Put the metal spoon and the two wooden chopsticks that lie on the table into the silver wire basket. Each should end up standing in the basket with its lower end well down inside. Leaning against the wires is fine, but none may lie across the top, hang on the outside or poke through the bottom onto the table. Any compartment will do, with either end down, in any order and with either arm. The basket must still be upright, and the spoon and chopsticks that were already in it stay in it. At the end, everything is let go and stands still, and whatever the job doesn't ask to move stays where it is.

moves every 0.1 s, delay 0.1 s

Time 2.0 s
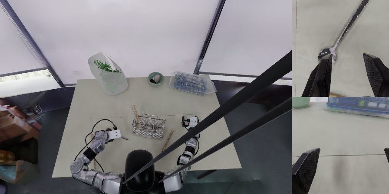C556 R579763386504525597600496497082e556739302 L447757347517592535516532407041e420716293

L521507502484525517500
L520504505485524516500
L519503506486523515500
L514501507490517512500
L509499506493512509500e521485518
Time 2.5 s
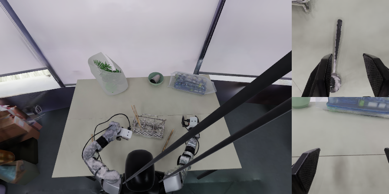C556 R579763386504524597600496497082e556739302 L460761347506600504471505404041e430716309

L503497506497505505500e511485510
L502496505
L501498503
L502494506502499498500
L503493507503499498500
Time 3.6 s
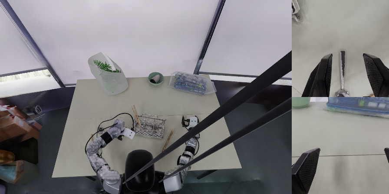C556 R579763386504524597600496497082e556739302 L461762347499600497462496408041e435713313

L501493507503498499500
L501492507503498499500
L487496514503498498500
L473500521504498498500
L466509525505497497500
L469515524505498497500
L481520518504498498500
L491522514504498499500e507505504
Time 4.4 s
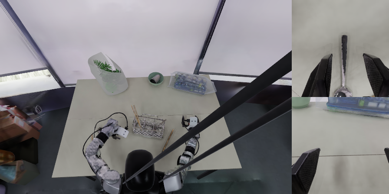C556 R579763386504524597600496497082e556739302 L450768352500600498463498407041e433715311

L498519510504499500495e507504504
L499515508503498499495
L501508508503498498500
L500505508502498499500
L500501508503498500500
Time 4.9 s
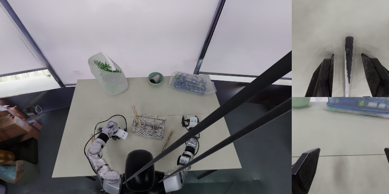C556 R579763386504524597600496497082e556739302 L449777353500600499462499407036e435718312

L500500508503498500500
L501500506503498499500
L500501506503498499500
L501500506503498499500
L500500507503498499500
L500500507503498499500
L500500507503498499500
L500501506503498500500
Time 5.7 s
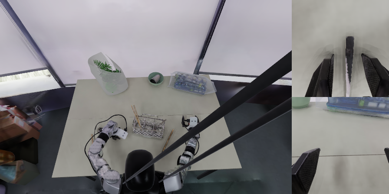C556 R579763386504524597600496497082e556739302 L449777353501600498462499408036e436718313

L500500507503497500500
L500500507503497500500
L500501506503498499500
L501500506503498499500
L501497506503498499500
L500495506503498499500
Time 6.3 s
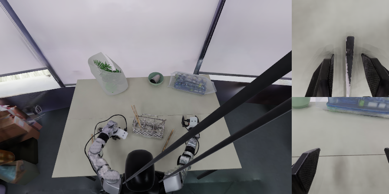C556 R579763386504524597600496497082e556739302 L449777353500600498462499407036e436718313

L499495506503498500464
L500495506502498500464
L500495507503498499479
L502492508503498499491
L500493507503497499491
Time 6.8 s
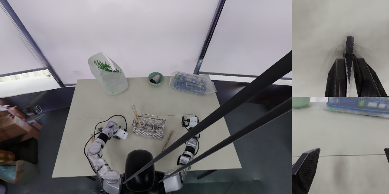C556 R579763386504524597600496497082e556739302 L449777352500600499462499407010e435718312

L500493507503498499491
L500481507503498499492
L499469508503498499492
L500458508503497499492
L502455507503498498492
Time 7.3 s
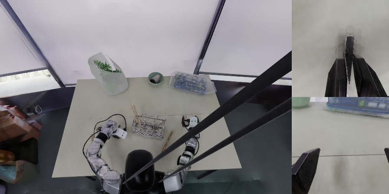C556 R579763386504524597600496497082e556739302 L448772352500600499462499407010e434716312

L502467506502498498492
L503481506502498498492
L502490507503498498492
L502490508504498498492
L502490509504498498492
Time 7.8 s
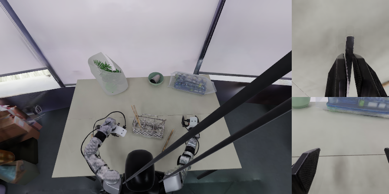C556 R579763386504524597600496497082e556739302 L448765352500600498462498407010e432712311

L501491508503497499492
L501491508503497499492
L502491509503498498492
L502491509503498498492
L502491508503498498492
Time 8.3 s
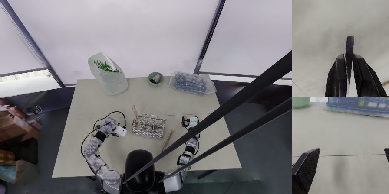C556 R579763386504524597600496497082e556739302 L448765352500600498463498407010e432712311

L503490508504498498492
L503491508504499498492
L502491508504498498491
L501490508503498499491
L501491508503498499492
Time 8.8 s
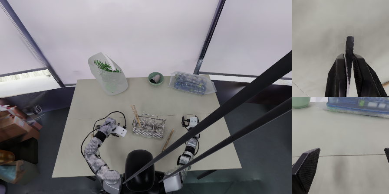C556 R579763386504524597600496497082e556739302 L449765352500600498462498407010e432711311

L504479509507494491491
L509468510510491483491
L513456510513488474491
L519451510514488470491
L522446510515487468491
L524444511515487468491
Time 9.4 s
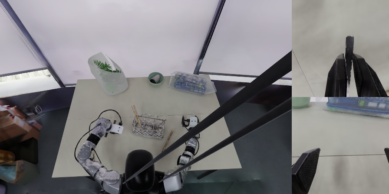C556 R579763386504524597600496497082e556739302 L451753353525596512478518404010e426708304

L525442511515486468491
L523439512515484468491
L524437511514483469491
L525436510513484469491
L526435510512483469491
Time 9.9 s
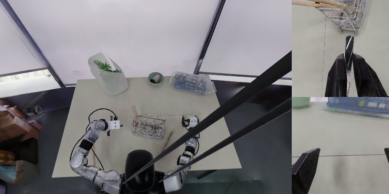C556 R579763386504524597600496497082e556739302 L460733356556573538512539409010e420705296

L525434510511482469491
L528433510510481469491
L528433510509481469491
L532432510508480470491
L535432509506480470491
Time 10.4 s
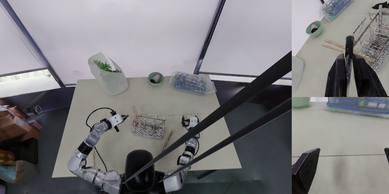C556 R579763386504524597600496497082e556739302 L473710360566539564552538423010e421703296

L541438510503480471491
L544445512501479472491e540502547
L549468514498479474491e550511549
L547487516496478476491
L534502514497481481491
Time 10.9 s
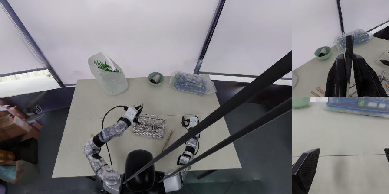C556 R579763386504524597600496497082e556739302 L498692364556512582581514443010e434705312

L524509511497486485491
L505502510500489491491
L499494507502494495491
L495489505503496498491
L497490503503498498491
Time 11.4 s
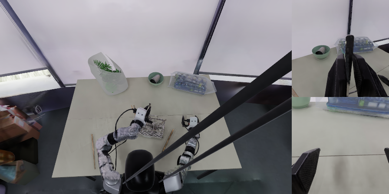C556 R579763386504524597600496497082e556739302 L506697367545509589589499455010e445712319

L497490504502498498491
L497490503502498498491
L497490503502498498491
L498489502503498498491
L498489502503498498491
L498490502503498498491
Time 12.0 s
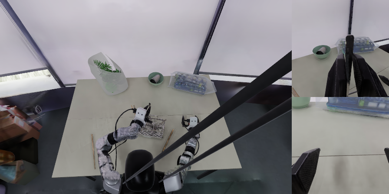C556 R579763386504524597600496497082e556739302 L506697367544508589590499456010e445712319

L498490502
L498490502
L498490502
L498490502
L499503501
L499518500501499498491
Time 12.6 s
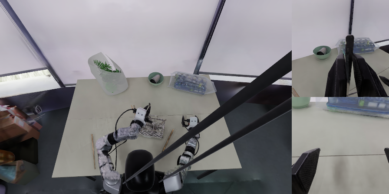C556 R579763386504524597600496497082e556739302 L506697368544507590590499456010e445713318

L500534498
L502540496
L503544496503501500491
L503546496503501500491
L502542496503501500491
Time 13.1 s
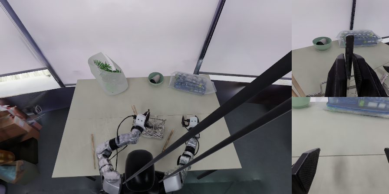C556 R579763386504524597600496497082e556739302 L505716367542509590591498458010e443726314

L503536496504501499491
L502524498504501499491e502522487
L502516499503501499491e503516490
L502504500503500500519
L500497501502500500519
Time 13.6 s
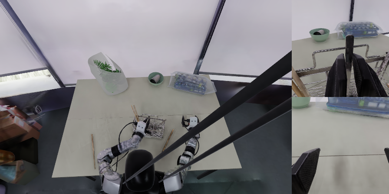C556 R579763386504524597600496497082e556739302 L506731366543508590590498457011e443736308

L501497500501500500514
L501497500
L501497500
L502497499
L502498499
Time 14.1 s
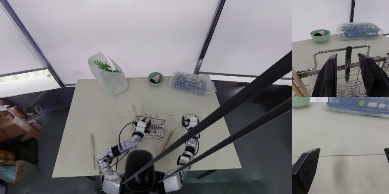C556 R579763386504524597600496497082e556739302 L506731366543507590590499457027e443736308

L502498499
L502497499
L502497499
L502498499
L502497499
L502497499
L502497499
L502497499
L502497499
L501498499
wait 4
R499500489498492494500 L494497488
R499499478496484488500 L487494476
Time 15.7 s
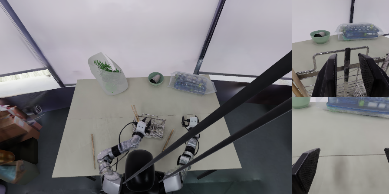C556 R579763386504525597600495498082e557739301 L506730365543506590590499457027e442736307

R494498467494477482500 L475489468500499499500
R490495465494473479500 L465486468499498498500
R483495464493471478500 L452484484497493496500
R482494465493471478500 L441484501495489494500
R478497465492471479500 L435484510493484491500
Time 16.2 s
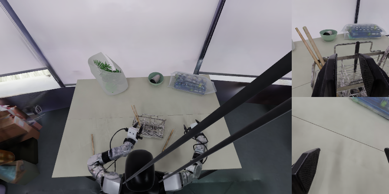C556 R577762371478536591589470533082e565738290 L490726355537507593593497463027e430733299

R477496466493471479500 L432484511493481490500e474485472
R475496466493471479500 L432484508494479489500e478485471
R476496467494472478500 L428486506494477491500
R474498468493472479483 L427486502495477493500
R474497470493472478483 L427487498496477494500
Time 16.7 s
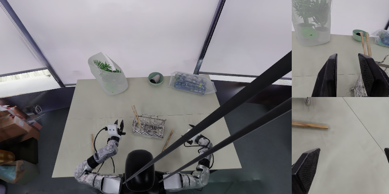C556 R567760356456555571552451570079e571733282 L460721358509515599598483494027e419725286

R473498471493473478466 L427489493498477498500
R473499471493473478474 L428488488500479501500e493491462
R472500472493473479486 L431484483505483508500e498503458
R472500473493473479500 L432484478507487513500
R472502474493473479500 L445487479507491518500
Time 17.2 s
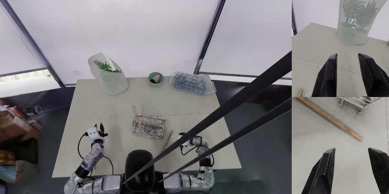C556 R554758344452576543499450587041e575725279 L429720351479520596596484524027e415720269

R472502475492474478500 L456489481507495518500
R471502476492474478500 L476492490505498513500
R472504476492475478500 L487497495502498507500
R472506476492475478500e498485524 L495499499500499503500
R473507476491475478500e494489531 L496502499
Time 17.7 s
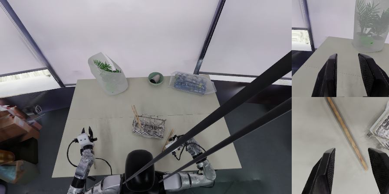C556 R540758334467593518446466577041e575719286 L417717345472508596596497529027e418723258

R474508476490476477500 L496503499
R473512475489477478500 L496503499
R479511479491481482500 L496503499
R488509484493487485500 L496504500
R496508489494494492500 L496505500
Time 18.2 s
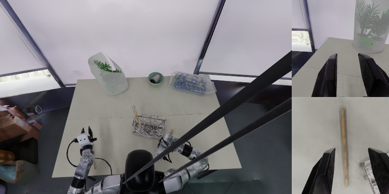C556 R527758325494600503414493551041e570716301 L417716345472508596596498529027e418723258

R499506495497499496500 L496505500
R501504498 L496505500
L496504499
R499500503 L496504499
R499500504 L497503500
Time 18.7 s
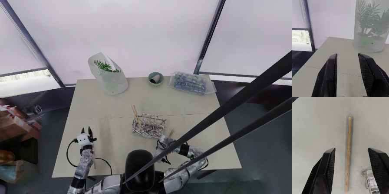C556 R526760322500600498412501547041e568715304 L416717345471508595596498529027e418723258

R499499504 L498502500
R499499504 L497502500
R499499504 L498502500
R500500503 L498502500
R500500503 L498502500
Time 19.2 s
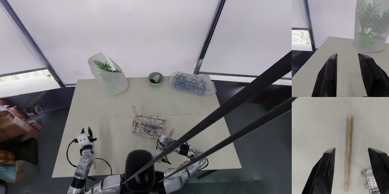C556 R526760322500600499412501547041e568715304 L416717345471509595596498529027e418723258

R500500503 L498502500
R500500503 L498502500
R500500503 L498502500
R500500503 L498502500
R501514506500503501500 L498502500
R503527509500503502500 L498502500
R505537510500503501500 L498502500
R504538510501502501500e498507501
R503531508501502500495e497503503
R503525504501502499495
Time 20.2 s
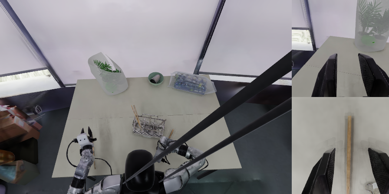C556 R527772325498600498413499549040e567719304 L416717345471509595596499530027e418723257

R501518503501501500495
R500513503
R500507503
R500504502
R500504501
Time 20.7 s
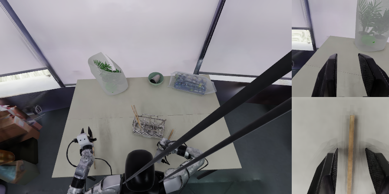C556 R528778325499600499413499549034e567720304 L416717345471509595596499530027e418723257

R500504501
R500504501
R500504501
R500504501
R500504501
R500504501
R500504501
R500504501
R500504501
R500504501
R500504501500502500467
R500504501500502500467
R504503499498502498481
R505504498498502498500
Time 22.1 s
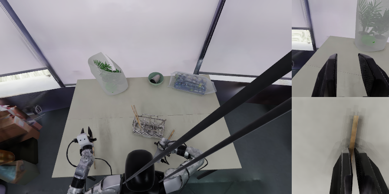C556 R526778326496600501413496548005e567720305 L416717345471509595596499530027e418723257

R504504497498502498500
R504504498498502498500
R504491498498502498496
R505479498498502499496
R502466499
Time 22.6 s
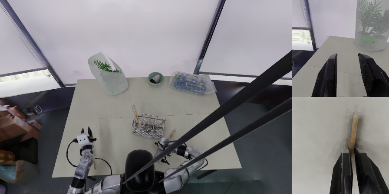C556 R528776326499600499413500549005e567719305 L416717345471509595596499530027e418723257

R497460501
R497473501e501482502
R497487500e500489502
R499498499
hold
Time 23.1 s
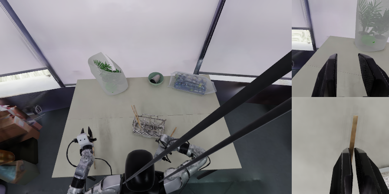C556 R528765326499600499413499549005e568712305 L416717345471509595596499530027e418723257

hold
hold
R500500502
R500500502
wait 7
R496486500501506506496
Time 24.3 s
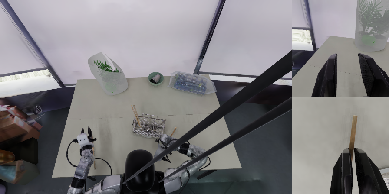C556 R528765326498600499414499550005e568711304 L416717345471509595596499530027e418723257

R493473501502512512496
R489458500502518519496
R486452501502521523496
R485448502502523525496
R483447502502522526496
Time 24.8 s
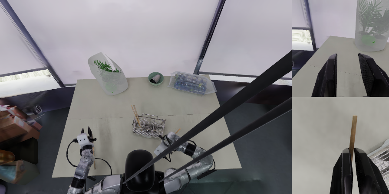C556 R526751327477597505430480569005e572704297 L416717345471509595596499530027e418723257

R483446504501522526496
R484445505500522526496
R485444508499522527496
R486443511499523527496
R487443514498523527496
